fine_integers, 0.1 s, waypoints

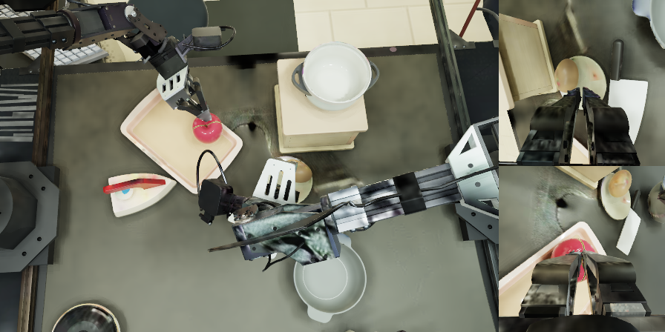R -164 -84 73, 45 52 -73, 80 13 59, 0. L 0 57 87, -41 28 -87, 85 -22 -47, 0. Camera 137 -13 774, -27 1 -96, 6 100 -1
-16428,-8395,7288,16777,23147,11354,0,14,5665,8665,-21212,-15702,2261,0

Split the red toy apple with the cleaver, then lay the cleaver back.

-16426,-8395,7338,16732,23126,11346,0,-93,5259,9209,-21330,-15640,2482,0
